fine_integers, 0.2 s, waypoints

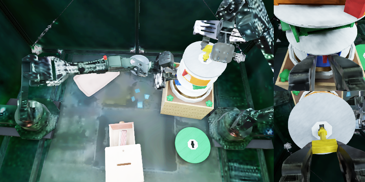R 157 -250 422, -1 -1 -100, 18 98 -2, 42. L 159 -183 230, 0 -94 -35, -100 1 -2, 20. Camera -232 -27 927, 41 2 -91, 5 -100 1
15750,-25029,42223,-2814,-31226,241,4226,15877,-18285,22986,14536,-14813,10285,2047

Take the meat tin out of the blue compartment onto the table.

15756,-25072,42209,-2808,-31204,279,0,15645,-18208,22633,14497,-14731,10195,2070
